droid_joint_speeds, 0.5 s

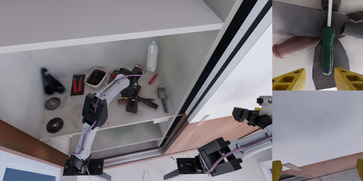R joints -73 68 78 -76 -54 -59, 191 -480 310, 84 1 -54, -2 -100 -4, 94. L joints -34 131 121 -76 -1 -19, 385 60 98, 6 -1 -100, -26 -97 0, 37. Camera -109 35 906, 57 -2 -82, -1 -100 1

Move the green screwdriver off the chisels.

[0.00, 0.00, 0.00, 0.00, 0.00, 0.00, 0.00, -0.01, 0.02, -0.13, 0.17, 0.00, 0.01, 0.61]
